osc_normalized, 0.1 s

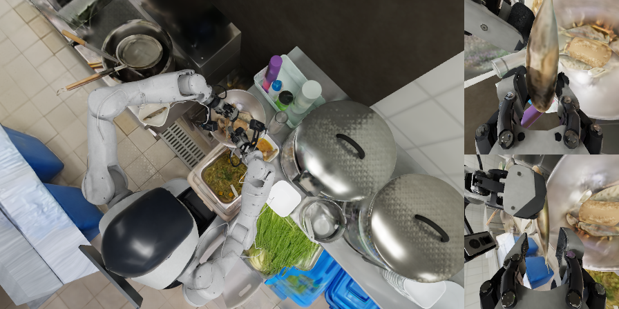R 496 92 224, 25 86 -44, 41 -51 -76, 44. L 536 139 220, 21 -67 -71, -27 66 -70, 41. Camera 297 -85 1348, 10 9 -99, 70 -72 1

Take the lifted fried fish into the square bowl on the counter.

[-0.004, 0.000, -0.001, 0.000, 0.000, 0.000, 0.27, -0.005, -0.015, 0.007, 0.000, 0.000, 0.000, 0.39]
